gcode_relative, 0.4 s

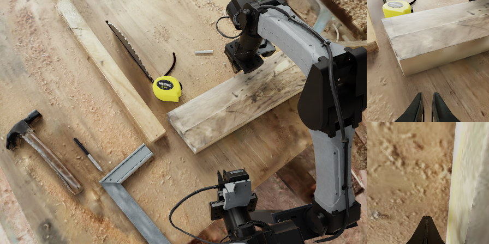R 469 -243 30, 2 1 -100, -95 -30 -2, 0. L 158 -90 94, 89 -3 -45, -4 -100 -1, 11. Camera 106 19 701, 33 -8 -94, -24 -97 0

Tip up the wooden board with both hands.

T1 G91 G1 X-16.4 Y-6.2 Z-8.8 A-0.3 B2.3 C-0.4 S0.0
T2 G91 G1 X0.0 Y0.0 Z0.0 A0.0 B0.0 C0.0 S9.3
